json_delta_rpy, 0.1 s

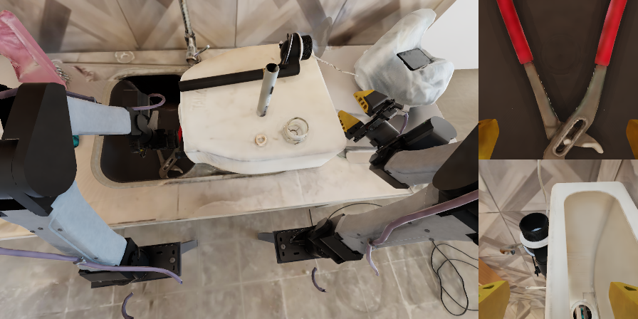R 339 -362 137, 88 48 -4, -4 0 -100, 70. L 365 216 -69, 23 -1 -97, 4 -100 2, 93. Camera 53 -1 555, 34 -9 -93, -11 -99 6

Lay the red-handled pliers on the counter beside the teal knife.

{"left": {"position": {"x": -0.4, "y": -0.5, "z": -2.5}, "grip": 1.00}}
